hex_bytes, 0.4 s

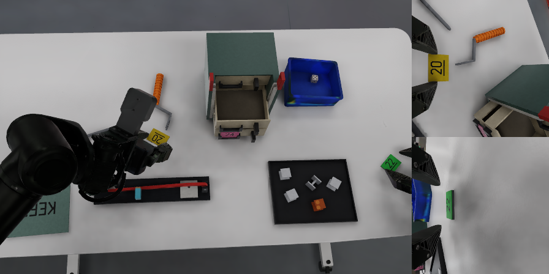R 480 835 291, -57 60 56, -70 0 -72, 61. L -86 794 316, 26 83 49, 88 1 -47, 43. Camera 858, 3 92 38, 100 -4 0

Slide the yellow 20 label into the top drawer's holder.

7027F770F8037FB7F85AA800805802800800800A6A
